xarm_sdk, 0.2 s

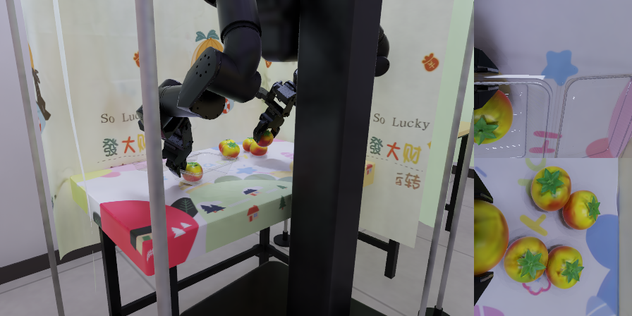R 253 -186 87, 46 -3 -89, -7 -100 0, 74. L 245 227 47, 39 -32 -86, 14 -90 40, 12. Camera -656 837 404, 69 -67 -28, -69 -72 0
right.set_servo_cartesian([252.8, -186.5, 87.2, 179.7, -27.7, -3.7])
right.set_gripper_position(588)
left.set_servo_cartesian([244.7, 227.4, 47.3, 154.9, -18.1, 16.9])
left.set_gripper_position(95)

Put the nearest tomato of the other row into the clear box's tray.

right.set_servo_cartesian([254.6, -183.4, 88.1, 180.4, -28.1, -3.4])
right.set_gripper_position(538)
left.set_servo_cartesian([244.7, 227.4, 47.5, 154.9, -18.2, 16.9])
left.set_gripper_position(41)
